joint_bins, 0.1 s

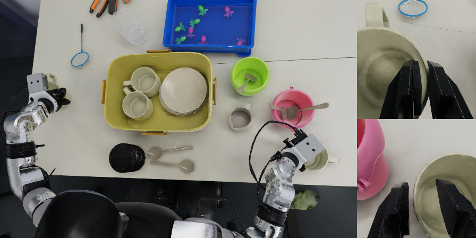R joints 7 -38 -28 -6 68 38 -40, 204 -422 66, 48 -56 -67, -75 -66 1, 33. L joints -44 65 -8 17 -72 64 13, 369 320 150, 65 8 -76, 13 -99 1, 9. Camera 149 -200 874, 16 18 -97, 1 -98 -18

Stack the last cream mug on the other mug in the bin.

128 128 128 128 128 128 128 104 120 130 122 126 129 134 121 0
